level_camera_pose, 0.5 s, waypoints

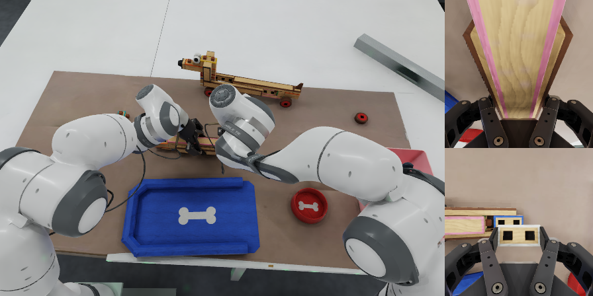R 88 863 556, 22 94 25, 98 -21 -5, 63. L -52 950 572, 50 86 -4, 8 0 100, 64. Camera 975, 2 86 51, 100 -2 0
R522716389522594525598479495063 L487738393550586496508500600064

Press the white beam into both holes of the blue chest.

R520724391525594523597476494024 L487738393550587495508501600024
